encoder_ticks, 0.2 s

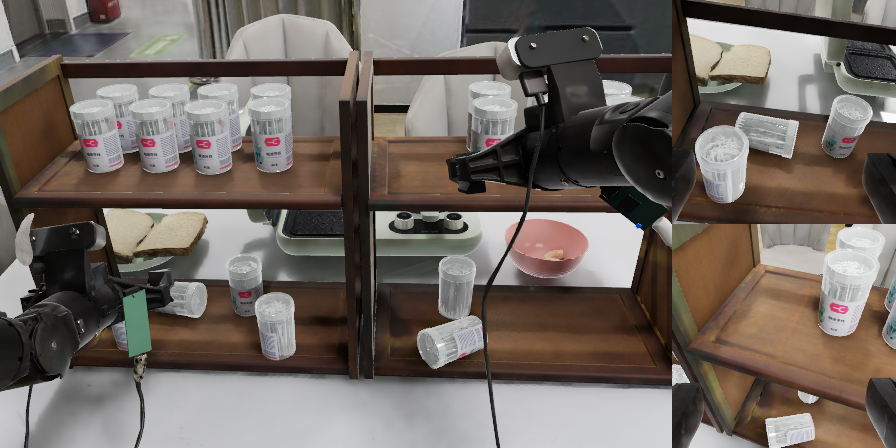R joints 32 60 -65 -21 37 22, 303 -144 356, 84 31 -44, 35 -94 1, 83. L joints -9 66 -22 -18 -21 9, 332 278 183, 94 1 -34, 4 -100 8, 83. Camera -249 -31 604, 86 8 -50, 7 -100 -3
2409,2734,1305,1813,2466,2296,83,1940,2795,1802,1839,1813,2146,83

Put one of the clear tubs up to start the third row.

2409,2734,1305,1813,2466,2296,84,1884,3022,1833,1635,1547,2210,84
